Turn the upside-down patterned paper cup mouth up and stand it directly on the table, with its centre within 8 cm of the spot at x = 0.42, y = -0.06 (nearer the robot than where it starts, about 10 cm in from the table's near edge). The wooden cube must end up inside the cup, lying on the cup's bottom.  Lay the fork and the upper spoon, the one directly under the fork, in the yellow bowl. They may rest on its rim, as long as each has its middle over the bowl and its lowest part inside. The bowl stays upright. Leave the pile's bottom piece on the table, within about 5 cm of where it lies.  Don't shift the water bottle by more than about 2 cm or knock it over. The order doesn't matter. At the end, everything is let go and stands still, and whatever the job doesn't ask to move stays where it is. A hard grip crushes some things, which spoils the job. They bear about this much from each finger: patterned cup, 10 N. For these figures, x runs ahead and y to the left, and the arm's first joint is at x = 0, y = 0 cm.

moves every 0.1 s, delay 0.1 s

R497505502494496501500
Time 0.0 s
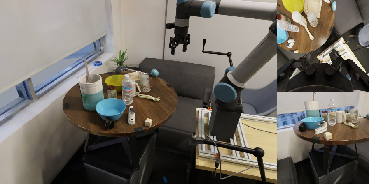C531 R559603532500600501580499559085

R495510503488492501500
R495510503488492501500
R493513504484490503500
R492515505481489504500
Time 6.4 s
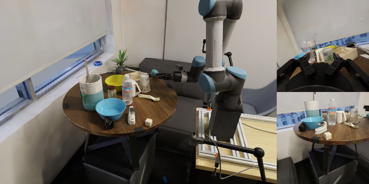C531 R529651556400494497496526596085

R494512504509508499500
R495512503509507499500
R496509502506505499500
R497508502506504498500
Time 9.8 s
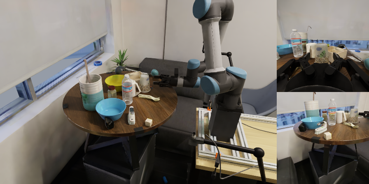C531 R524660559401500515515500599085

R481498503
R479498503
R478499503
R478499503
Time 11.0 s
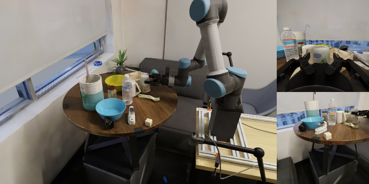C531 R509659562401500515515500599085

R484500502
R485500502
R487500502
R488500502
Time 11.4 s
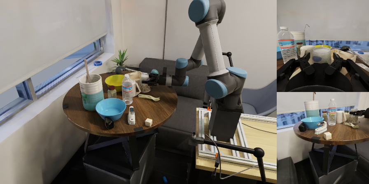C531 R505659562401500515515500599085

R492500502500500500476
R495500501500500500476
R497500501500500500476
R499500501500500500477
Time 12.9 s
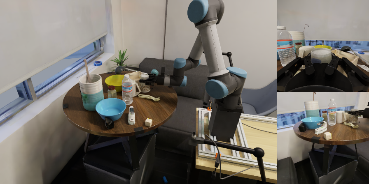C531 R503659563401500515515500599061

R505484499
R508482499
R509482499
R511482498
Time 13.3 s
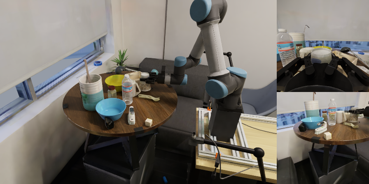C531 R504656562401501515515500599061

R511483498
R509487499
R506490499
R504494500
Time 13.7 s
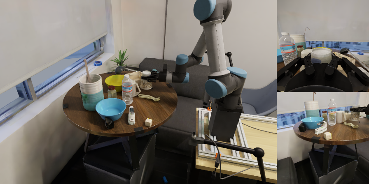C531 R506653562401501515515500599061

R502496500
R501497500
R501497500
R501497500
R500498500
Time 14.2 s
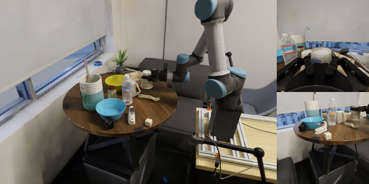C531 R507652562401501515515500599061

hold
hold
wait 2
R504500499492498502500
R509500498484497503500
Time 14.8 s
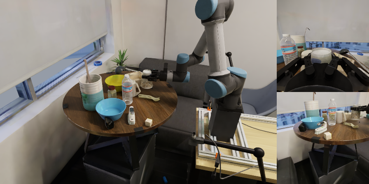C531 R507651562401500515515500599061

R513500497477496503500
R516501496472495503500
R517500496469495503500
R518500495468494503500
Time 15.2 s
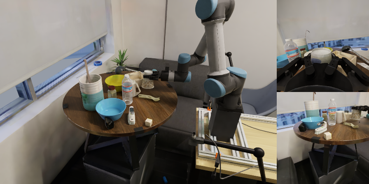C531 R510651561401500512511520597061

R518500495467494503500
R518500495467494503500
R518500496467495502500
R519500496467495502500
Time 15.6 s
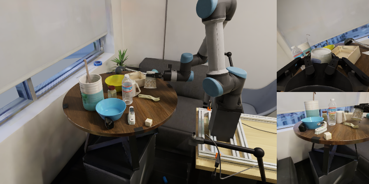C531 R513651560400500507507543590061

R519500496467495501500
R519500496467494501500
R519500495467494501500
R519500495467494500500
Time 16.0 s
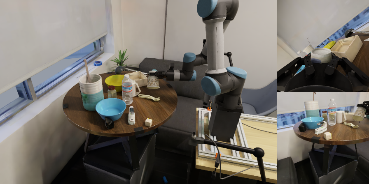C531 R518651559400500502502569573061

R519500495467494500500
R518500495467494499500
R518500496467494499500
R518500496467495498500
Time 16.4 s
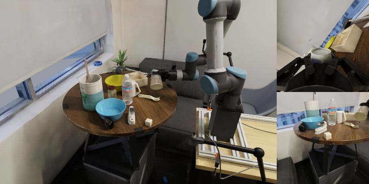C531 R522651558400500498499584554061

R518500496467495498500
R519500496467495498500
R519500495466494497500
R519500495466494497500
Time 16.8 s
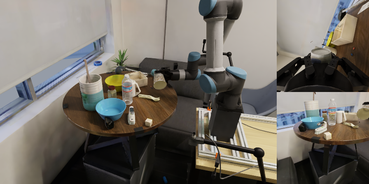C531 R527651557400500493498597525061

R519500495467494496500
R518500495467494496500
R518500495467494496500
R518500496467494495500
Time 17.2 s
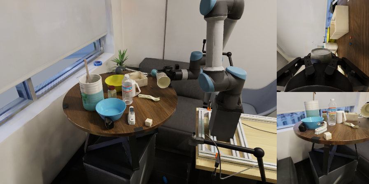C531 R531651556401500488500600501061

R518501496467495495500
R518502497467495495500
R518504497467495494500
R518506496467494493500
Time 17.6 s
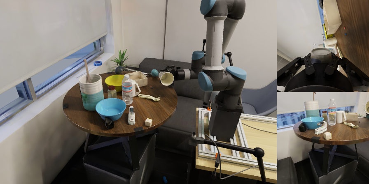C531 R536651554401500483505595470061

R517509496467494493500
R516511496467494493500
R515513496467494492500
R514515496467494492500
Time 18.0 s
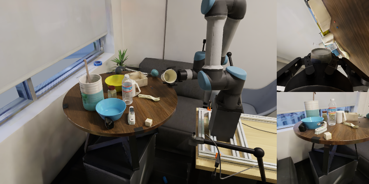C531 R540653553402500478512583446061

R512517497468494491500
R510519497468494491500
R508520498468495491500
R506521499468495490500
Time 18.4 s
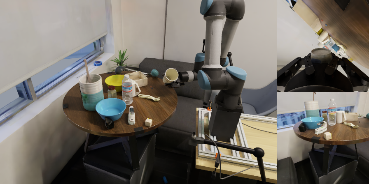C531 R543657552404500473521565427061

R504522500468495490500
R503521500469495490500
R502517501476496492500
R501516501477496492500
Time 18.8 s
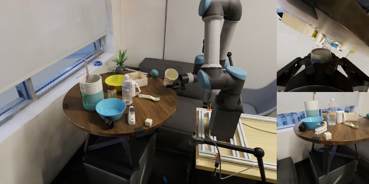C531 R544661552405500470527545415061

R500515501478496493500
R500514500480496493500
R500514500481496493500
R500514500482496493500
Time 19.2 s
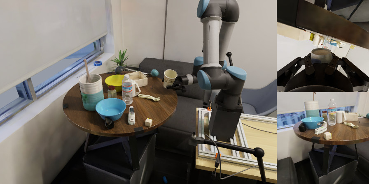C531 R544665552406500466533524409061

R500513500482496493500
R500512500484497494500
R500511500487497495500
R500510500491498496500
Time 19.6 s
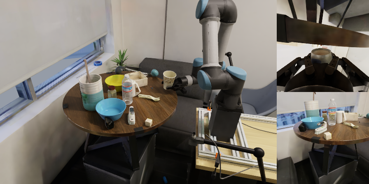C531 R544668552407500464536510407061

R500510501493498497500
R500509501495499498500
R500509501495499498500
R500508500496499498500
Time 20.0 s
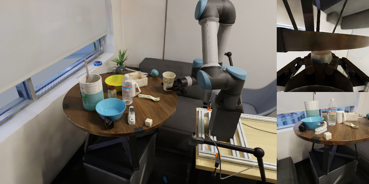C531 R544670552407500463537504407061

R500507500496499499500
R500506500497499499500
R500505500
R500505500
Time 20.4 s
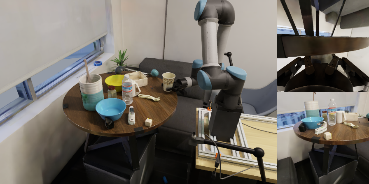C531 R544671552407500462538501407061

R500505500
R500505500
R500506500
R500506500
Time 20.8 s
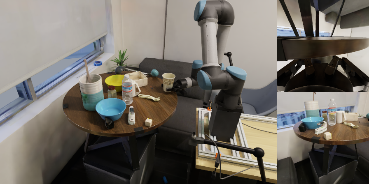C531 R544672552408500462538500408061

R500506500
R500506501
R500506501
R500506501
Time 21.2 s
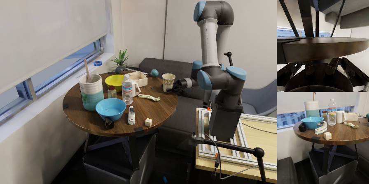C531 R544673552408500462538500408061

R500505500
R500504500
R500503500
hold
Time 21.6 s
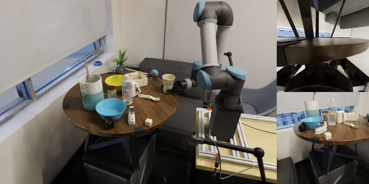C531 R544674552408500462538500408061

hold
hold
hold
hold
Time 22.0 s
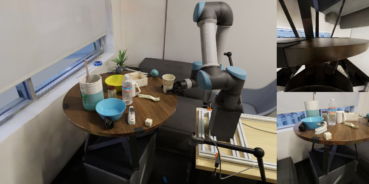C531 R544674552408500462538500408061

hold
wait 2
R500499500500500500524
R500499500500500500524
R500499500500500500524
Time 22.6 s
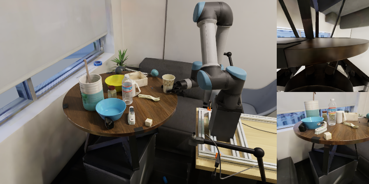C531 R544674552408500462538500408062

R500499500500500500523
R500499500500500500509
hold
hold
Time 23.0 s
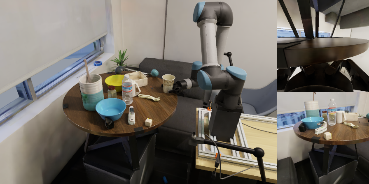C531 R544674552408500462538500408085

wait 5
R504498502
R509496504
R513492506
R516489507
R514490506
R514489505
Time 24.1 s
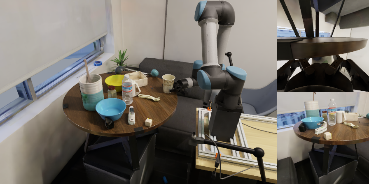C531 R546673553408500461539500408085

R514487505
R513487505
R514486505
R515485506
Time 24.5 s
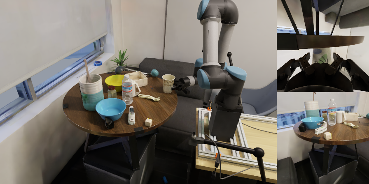C531 R550669555408500461539500408085

R514486505
R514485506
R515484506
R514485506
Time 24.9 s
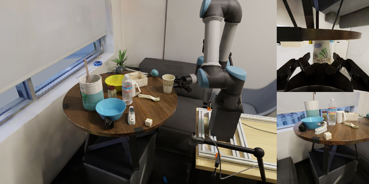C531 R553666556408500461539500408085

R514484506
R514484505
R514484505501500500500
R513483504503496498500
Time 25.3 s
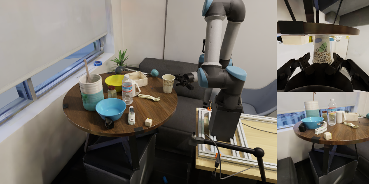C531 R557662558408500461539500408085

R512481504506492497500
R511480504508489495500
R509483503508490496500
R507483503509487495500
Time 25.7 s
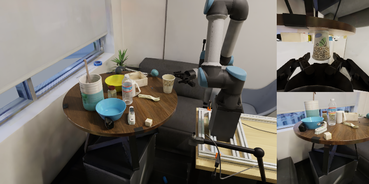C531 R560657558411505456545503411085

R506482502510485494500
R504482501510485494500
R503480500510483493500
R502478499511482493500
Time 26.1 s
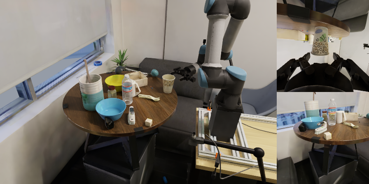C531 R561654559416511447554507416085

R501480499510482493500
R500480497511481493494
R499480495512480493494
R498483495511482493494
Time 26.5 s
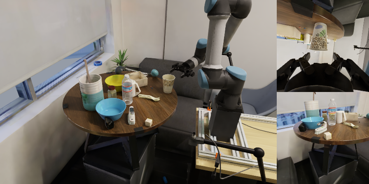C531 R561648558427522435568511427085

R497483492511481493488
R496484490512480493493
R496487491510484494494
R495488489511483494488
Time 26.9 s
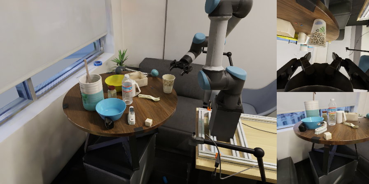C531 R561645556438531428578512439076

R495489488512482494494
R494489486513480493488
R493489485515479493488
R493489484516479493488
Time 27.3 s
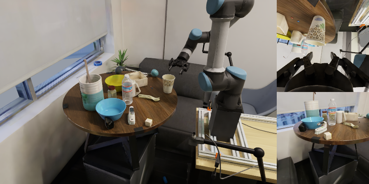C531 R559642552452541423587513453067

R492489484516479493489
R492489485516479493489
R492489485516480494490
R494492490512485496495
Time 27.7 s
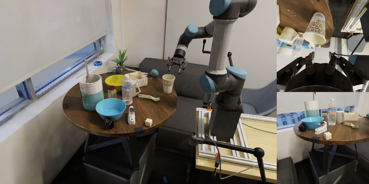C531 R558640548469554422595512471055

R496494494509490497495
R497497497505495499500
R498498500503498499500
hold
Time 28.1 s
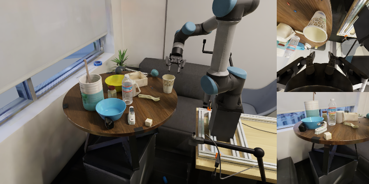C531 R557638546478561424598511481050

hold
hold
hold
R499502499501498500500
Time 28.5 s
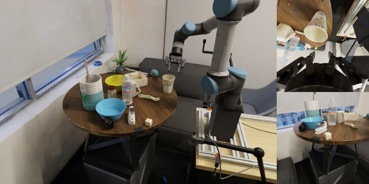C531 R556638546479562424598511482050

R495506494503495500500
R490512488506489499500
R483520479510482498500
R475528471514475497500
R466534461519469497500
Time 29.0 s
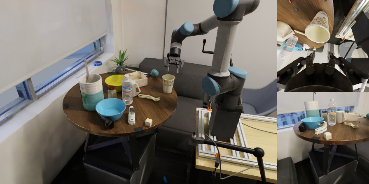C531 R554640544485566426599511490050

R458539452523464498500
R450542442526460500500
R444543432529457502500
R439543420531456505500
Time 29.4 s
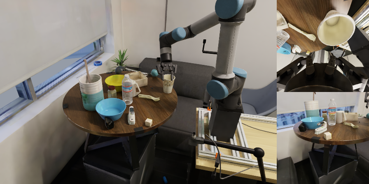C531 R544649533507579439597508521050

R437540409531456509500
R437537397530457512500
R453527418522468510500
R457523411521470512500
